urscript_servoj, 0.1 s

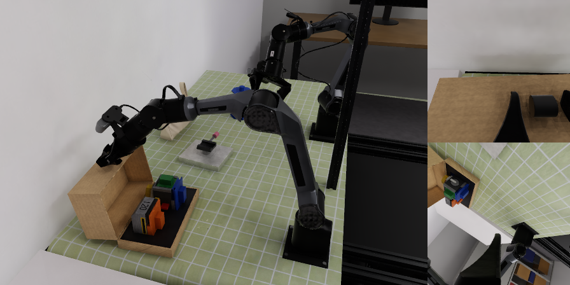R joints 25 76 -59 43 64 62, 195 -56 227, 3 68 -73, -79 -43 -44, 82. L joints 3 112 -93 3 29 -1, 538 347 191, 77 7 -64, 8 -100 -1, 46. Camera 0 1059 745, 27 -81 -52, -95 -32 0
servoj([0.4405, 1.3314, -1.0339, 0.7477, 1.1224, 1.0752]) # right
rq_move(45) # right
servoj([0.0525, 1.9595, -1.6238, 0.0511, 0.5138, -0.0240]) # left
rq_move(138) # left

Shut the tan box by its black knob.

servoj([0.0556, 1.9586, -1.6172, 0.0417, 0.5179, -0.0172]) # left
rq_move(140) # left
